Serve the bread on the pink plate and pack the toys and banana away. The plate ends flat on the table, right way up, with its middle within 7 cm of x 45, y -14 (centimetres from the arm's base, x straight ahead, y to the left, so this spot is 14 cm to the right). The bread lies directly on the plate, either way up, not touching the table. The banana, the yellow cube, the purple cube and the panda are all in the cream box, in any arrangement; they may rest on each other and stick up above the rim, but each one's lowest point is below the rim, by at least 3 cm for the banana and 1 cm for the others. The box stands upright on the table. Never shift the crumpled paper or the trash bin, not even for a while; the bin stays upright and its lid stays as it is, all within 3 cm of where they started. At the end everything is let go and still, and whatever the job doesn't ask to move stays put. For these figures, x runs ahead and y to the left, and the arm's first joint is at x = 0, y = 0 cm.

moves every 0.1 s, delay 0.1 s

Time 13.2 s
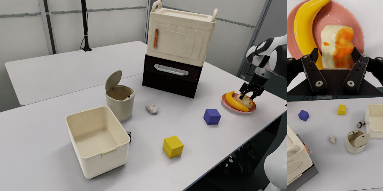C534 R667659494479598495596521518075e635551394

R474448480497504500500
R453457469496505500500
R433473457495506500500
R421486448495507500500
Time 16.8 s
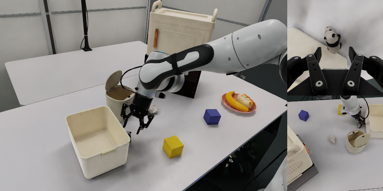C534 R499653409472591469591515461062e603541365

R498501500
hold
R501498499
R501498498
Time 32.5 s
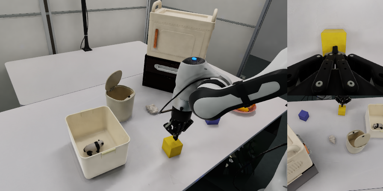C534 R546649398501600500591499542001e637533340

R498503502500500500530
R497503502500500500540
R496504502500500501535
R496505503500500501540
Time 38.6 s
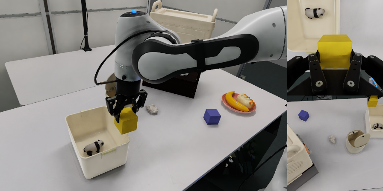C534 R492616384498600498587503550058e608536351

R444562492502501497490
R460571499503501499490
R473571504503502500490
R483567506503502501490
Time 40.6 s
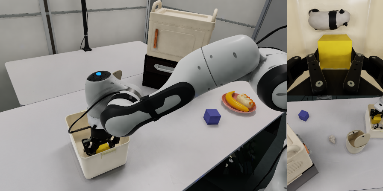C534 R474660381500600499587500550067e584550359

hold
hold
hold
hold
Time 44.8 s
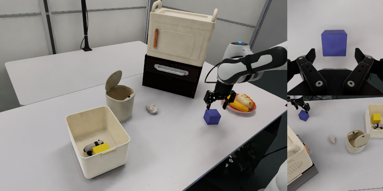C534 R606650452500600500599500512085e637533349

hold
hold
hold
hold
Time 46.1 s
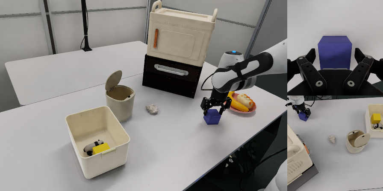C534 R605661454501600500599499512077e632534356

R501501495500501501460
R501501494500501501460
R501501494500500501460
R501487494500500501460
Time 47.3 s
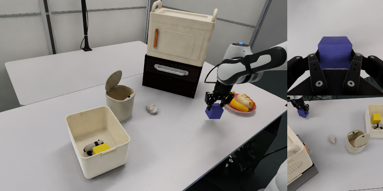C534 R604651453497600501599503512058e637533349

R503495499499500497490
R502494499
R501495500
R500496500
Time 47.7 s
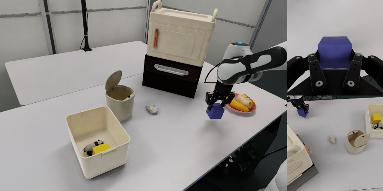C534 R605650453499600500599501512058e637533349

R500498500
hold
hold
hold
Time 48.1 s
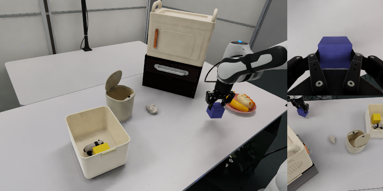C534 R605649453500600500599500512058e637533349

R486496496
R473491491
R451483484500498500490
R434476478500496500490
R423472474500495500490
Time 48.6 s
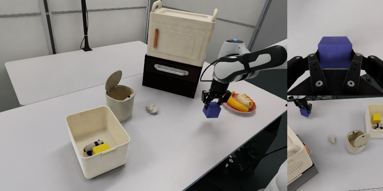C534 R600647451501600500599499512058e637533348

R419470472499495501490
R419471472499495501490
R419472473499495502490
R419473474498494502490
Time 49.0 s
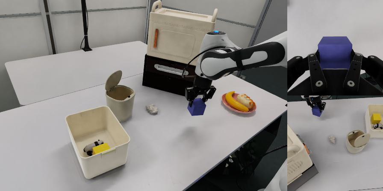C534 R573637441502600502598498519058e635532346

R418474475498494501490
R416477477497494501490
R414480478497493500490
R411483479497493500490
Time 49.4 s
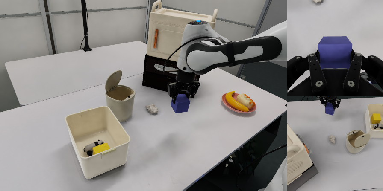C534 R550627432501600503596498526058e630532346

R410485480497493500490
R408488480496493500490
R407489480496493500490
R405493480496493500490
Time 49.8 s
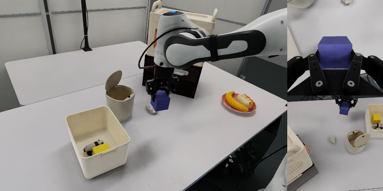C534 R528620425501600504594498533058e622533350

R404495480496493500490
R403500480496493499490
R402504481497493499490
R401512483497494499490
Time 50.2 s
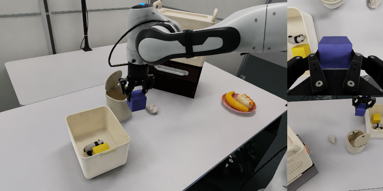C534 R500615415501600503591498541058e605539358

R401518485498494499490
R406532487498495499490
R410544489499495499490
R430560494499496499490
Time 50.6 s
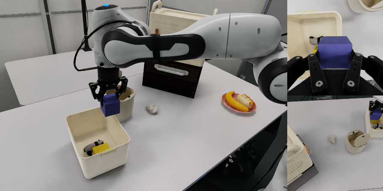C534 R475619408501600501588498547058e587550364

R447570498499497499490
R467571502
R477568505
R484559505
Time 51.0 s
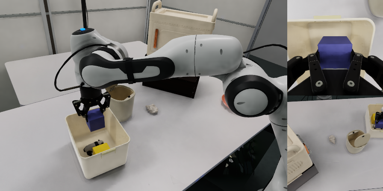C534 R462638406504600500587496549058e573562367

R488554504500499503490
R493547503
R495542503
R497534502
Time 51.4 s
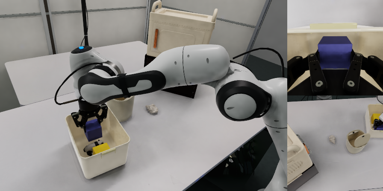C534 R460651406504600500587497549058e570567369

R497528502
R497521502
R497515503
R497512503
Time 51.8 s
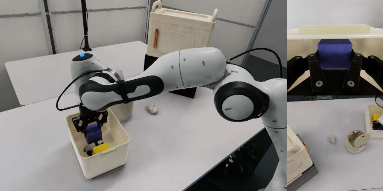C534 R460657406503600500587497550058e570568369

R497511503
R497511503
R497511503
R498510502501500501514
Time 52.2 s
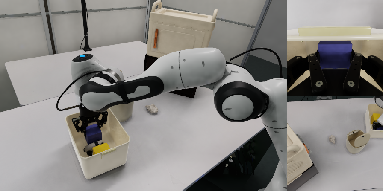C534 R459658406503600500587498550058e570568369

R499508501501500501514
R499504500500499500514
R499501500500499500509
hold
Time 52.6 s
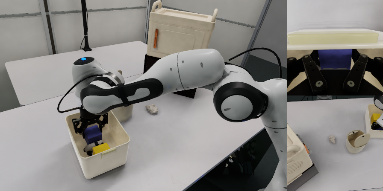C534 R459660407502600501587498549073e570568369

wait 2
R499484500
R499469500
R501443501
R505422500501500499500
R518414504502500499500
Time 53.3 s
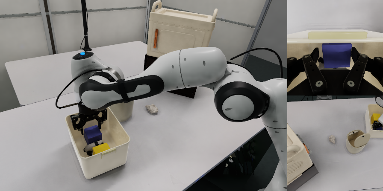C534 R458655407501600501587499550072e570568369

R531415508503499499500
R553437517504499499495
R570457523505499498495
R588484528505499497492
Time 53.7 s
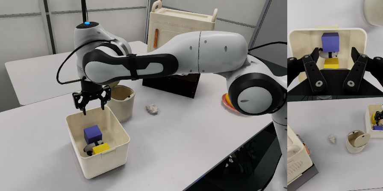C534 R464629411499600506587498550070e577558366

R597500529506499497500
R602511528507499497494
R604515525508498497500
R603516522508498496494
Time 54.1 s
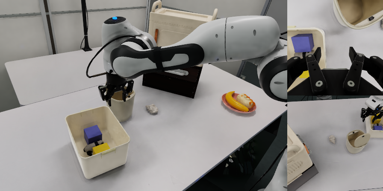C534 R483626422501599511587493549064e591547364

R602515520508498496500
R600514520508498495493
R599514520509497495500
R597514521508497494492
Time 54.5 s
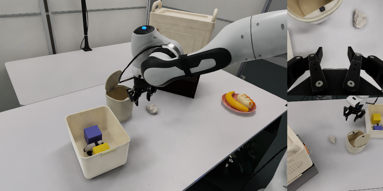C534 R514632434507597521586483548056e608538359

R595514521508498493500
R594513521507498492493
R592513522507498491500
R590513522506498490493
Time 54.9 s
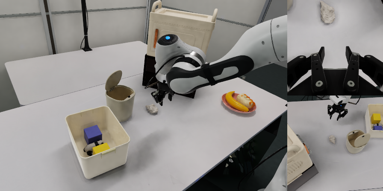C534 R542636444516594529584472546048e619534354

R589513523505499490500
R588513523504499489493
R587513524503499489500
R586514524502499489494
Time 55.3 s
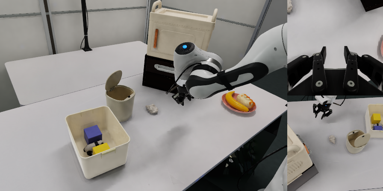C534 R569641454527590534580459544041e626533352

R585514524501499489500
R585514524500499489493
R584514525500499489500
R583515526499499490494
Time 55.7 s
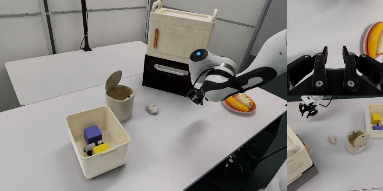C534 R596645463539586535575449542034e629533353

R582518527499500490500
R575520527498500492500
R568522526498500493500
R551521522498499494500
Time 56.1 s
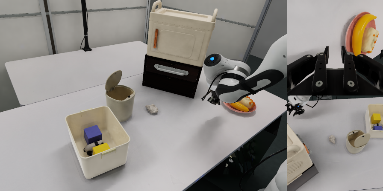C534 R622649471547582533571443541030e630534357

R538519519498499495500
R519512515499499497500
R508506512
R501502509
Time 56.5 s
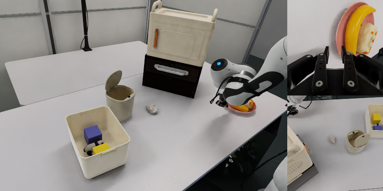C534 R633655474550581532569441542030e629535361

R500500507
R500499506
R500499505
R500500505
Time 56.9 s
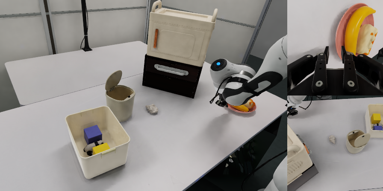C534 R634655475550580532569440542030e629535362

R501501503
R500501502
hold
hold
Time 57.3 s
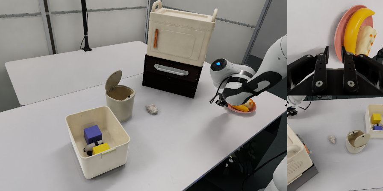C534 R634655476551580532568440542030e628535363

hold
hold
hold
R507509503
R513518507
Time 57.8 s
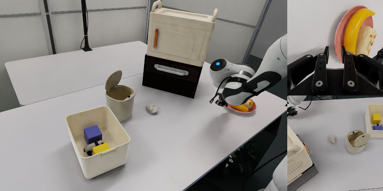C534 R634655477551580532568440543030e628535364

R517524510
R519527511
R515524511
R511519510
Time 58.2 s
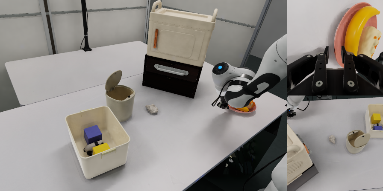C534 R638660478550580532567440544030e627536367

R506512507501501500470
R502506505502501500470
R501502503502502500471
R501500502502502500487
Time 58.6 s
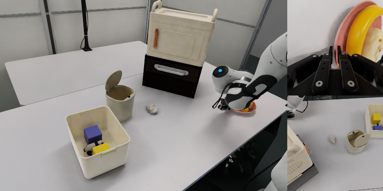C534 R640665480550580532567440545009e626538372

hold
hold
R500489501
R500479501
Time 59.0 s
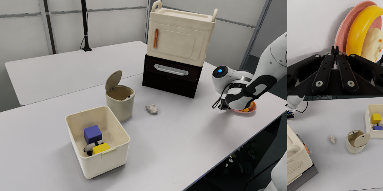C534 R641665481551580532567440544005e626538372

R499472500
R499468497
R500473494
R500480492
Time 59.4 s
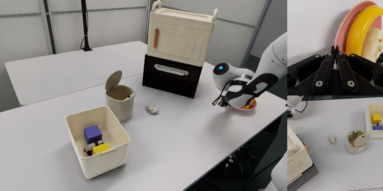C534 R640660483551579534567439542005e626538371

R500487491
R500492490
R500494490497500500496
R499494491
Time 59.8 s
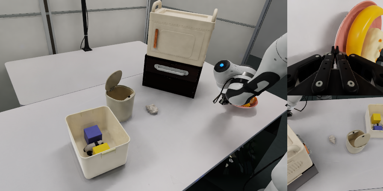C534 R641658483551579534567439542005e627537369

R500495492
R500498493
R501500495
R500501498
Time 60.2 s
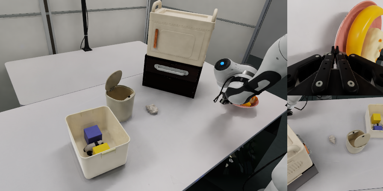C534 R640656481551580533567440543005e628536367

hold
hold
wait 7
R490500496
R481499489
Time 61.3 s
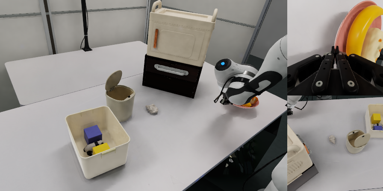C534 R640656480550580532567440543004e628536366

R464498478
R452497468
R443494460
R441492455
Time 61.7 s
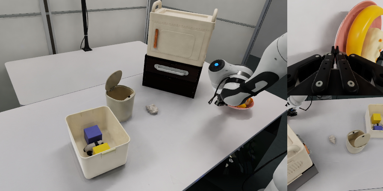C534 R629657476550580532567441545004e627535364

R442492454
R444493454
R445495454
R445497455
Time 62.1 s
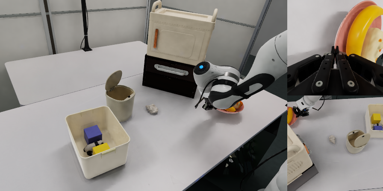C534 R609656464550581532567441545004e626534359

R448500457502503499496
R450503459502503499496
R457507464502503499496
R463511469
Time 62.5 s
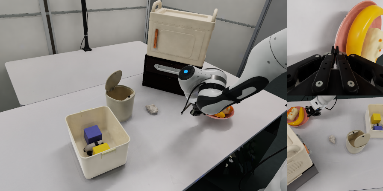C534 R593656452549581532567441545004e623534356

R475518479
R483523486
R493524494501503498496
R497522499
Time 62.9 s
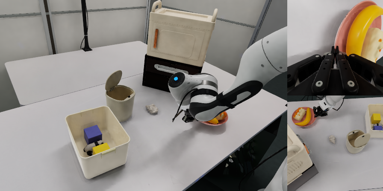C534 R583660443550581532567441545004e619535357

R498515502
R497509505
R496505506
R496502506
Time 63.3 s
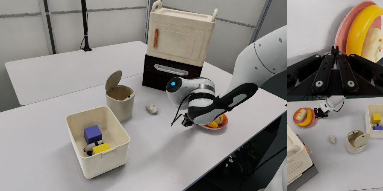C534 R583664442551580531567440544004e617535359

R496502507
R496502506
R496502506502500501518
R498502505502500500518
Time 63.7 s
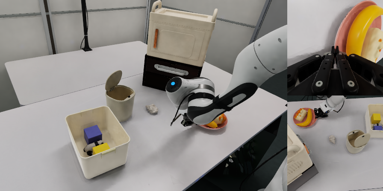C534 R582664442551580531568440543004e617535359

R499502504501499500518
R501502502500500500506
R501502500
hold
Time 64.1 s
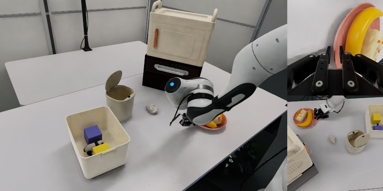C534 R582665444551580532567440543022e616536360

hold
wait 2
R493489495
R486477490
R486467493497502505507
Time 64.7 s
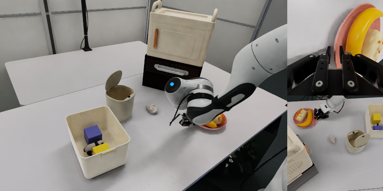C534 R581665444550580533568440543022e616536360

R491458496494505510507
R506458510489509518520
R519461523486512525514
R530471533484513530526
